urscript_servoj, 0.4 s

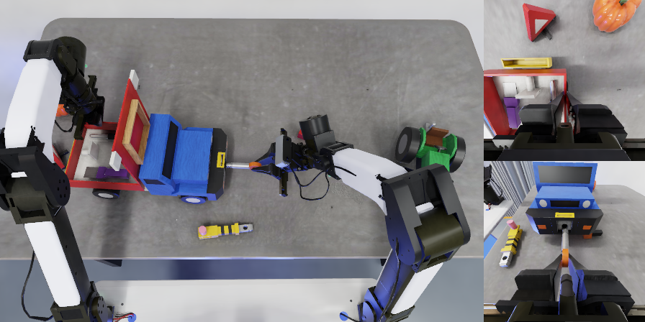R joints 19 108 58 -6 -50 -52, 338 -49 56, 6 83 -55, 100 -7 0, 10. L joints 4 128 122 -81 1 -82, 442 337 101, 1 0 -100, 100 -6 1, 4. Camera 9 -5 835, 41 -1 -91, -1 -100 1
servoj([0.3352, 1.8770, 1.0052, -0.1038, -0.8766, -0.9002]) # right
rq_move(227) # right
servoj([0.0777, 2.2424, 2.1312, -1.4133, 0.0106, -1.4272]) # left
rq_move(243) # left

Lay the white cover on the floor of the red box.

servoj([0.3536, 1.9011, 1.0112, -0.0555, -0.8933, -0.8636]) # right
rq_move(255) # right
servoj([0.0771, 2.2422, 2.1308, -1.4139, 0.0103, -1.4304]) # left
rq_move(255) # left
